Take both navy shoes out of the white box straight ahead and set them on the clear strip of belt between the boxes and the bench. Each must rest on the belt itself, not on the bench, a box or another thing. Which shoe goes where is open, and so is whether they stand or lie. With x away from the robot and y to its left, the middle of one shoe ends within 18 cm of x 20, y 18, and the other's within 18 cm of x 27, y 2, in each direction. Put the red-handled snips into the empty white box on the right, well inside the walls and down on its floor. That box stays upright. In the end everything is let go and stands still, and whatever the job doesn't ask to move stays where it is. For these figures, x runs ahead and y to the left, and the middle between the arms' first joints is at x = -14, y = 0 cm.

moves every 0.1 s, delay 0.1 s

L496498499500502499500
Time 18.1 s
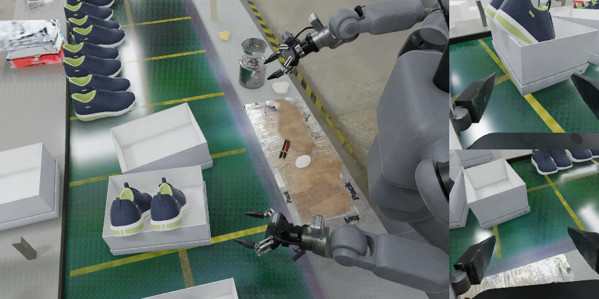C550 R530694507420560495493500600089e680642527 L505728371408526531532501595088e659704318

L491497497499504498500
L478490492497509497500
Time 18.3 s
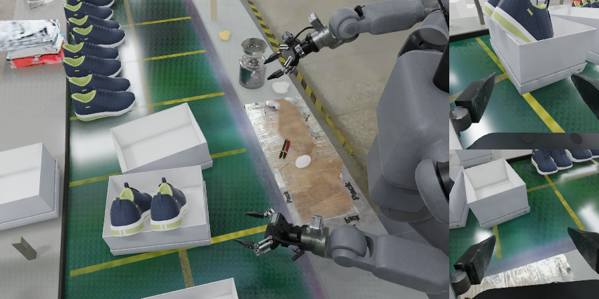C550 R530694507420560495493500600089e680642527 L504729371410528533534500594088e657704316

L469486490496513495500
L455479484494517494500
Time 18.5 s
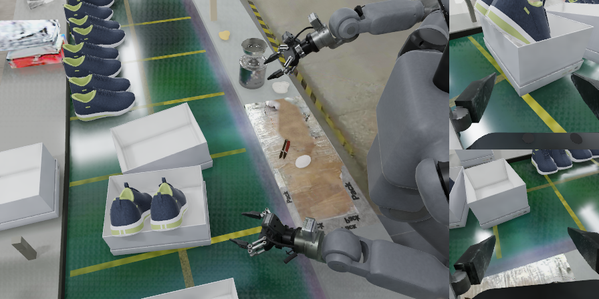C550 R530694507420560495493500600089e680642527 L500727371414532540542500591088e650706311

L447477484493521492500e403488437
L440474482491523492500e389467433
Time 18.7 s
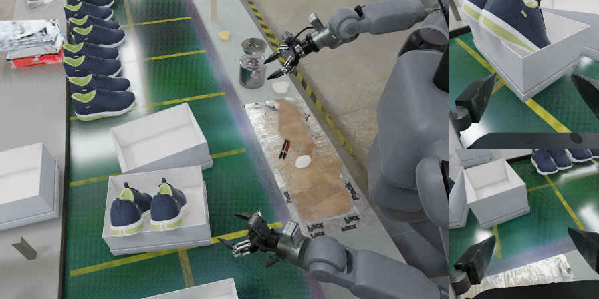C550 R530694507420560495493500600089e680642527 L492724370423539551555499583088e634705300

L441476484490524492500
L448481489490522491500
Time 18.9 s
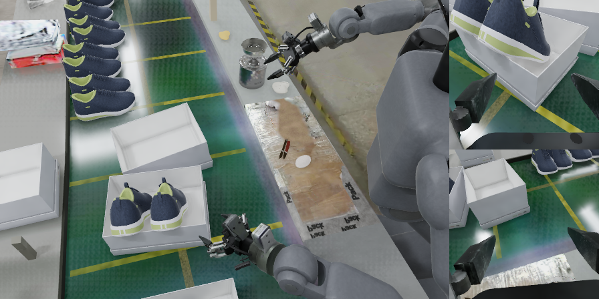C550 R530694507420560495493500600089e680642527 L482719367437547562570500571088e612698287

L453484493490520491500e408447484
L458486499489519492500e415453501
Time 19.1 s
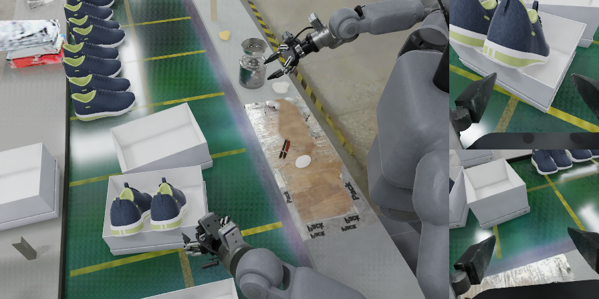C550 R530694507420560495493500600089e680642527 L473715367451555568581499559088e592689282

L459487500488519493500
L461485508488521493500
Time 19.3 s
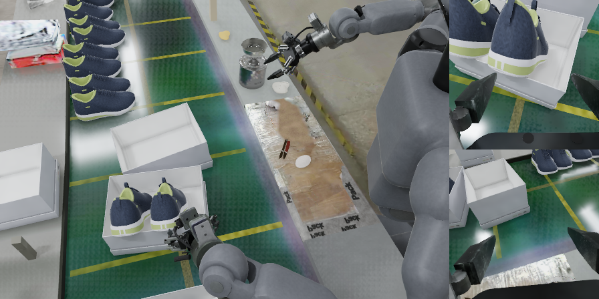C550 R530694507420560495493500600089e680642527 L466713367465563569589499546088e574680283

L462484513487522492500
L468485514487518494500
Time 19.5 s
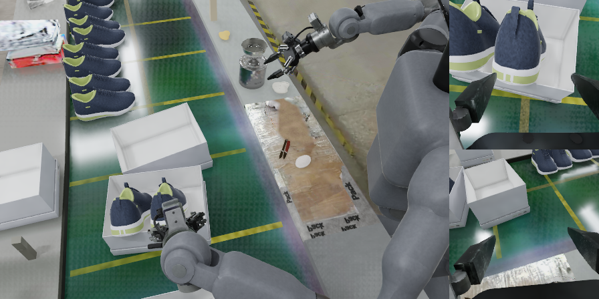C550 R530694507420560495493500600089e680642527 L460711369481571568595497530088e558674290

L473488513489515495500e445453545
L483493508493510496500e465461531
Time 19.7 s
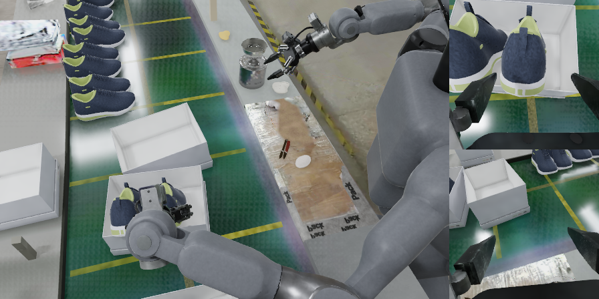C550 R530694507420560495493500600089e680642527 L454708373493577563599495516088e544666300

L487497501494505498500
L494500497497502499500
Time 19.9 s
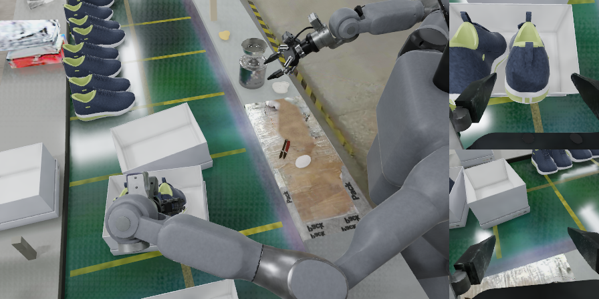C550 R530694507420560495493500600089e680642527 L451707375499580560599493510088e538658306

hold
hold
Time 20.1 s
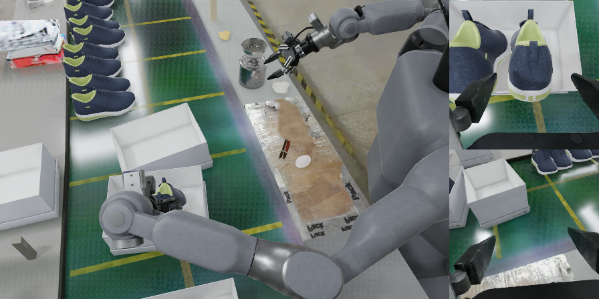C550 R530694507420560495493500600089e680642527 L450707375500581558599493509088e536657308

hold
hold
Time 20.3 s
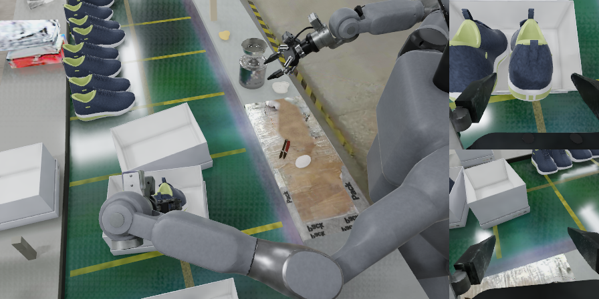C550 R530694507420560495493500600089e680642527 L450707375500581558599493509088e536657308

L500505503
L500509507
L501520515
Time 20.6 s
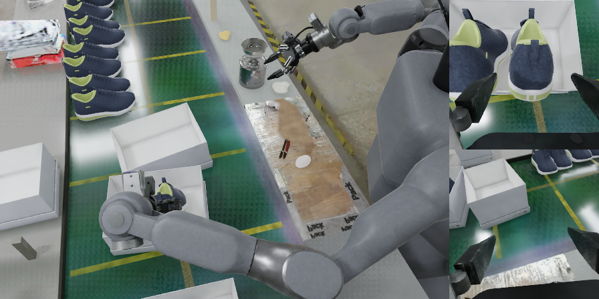C550 R530694507420560495493500600089e680642527 L450708375500581558599493509088e536657309

L502527520e499503504
L503530522e498503504
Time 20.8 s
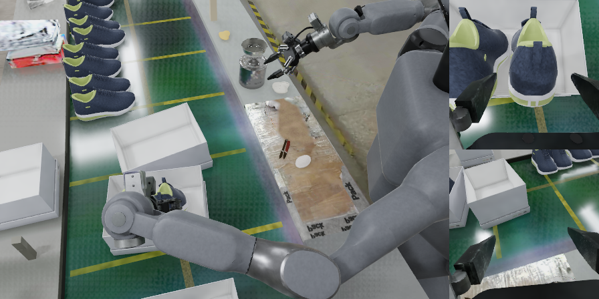C550 R530694507420560495493500600089e680642527 L450712378500581559599493509088e536658310

L502530518
L502525518
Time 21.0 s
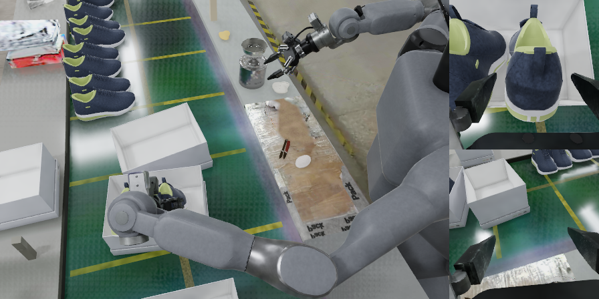C550 R530694507420560495493500600089e680642527 L450718383500581559599493509088e535659311

L503524516
L501518512
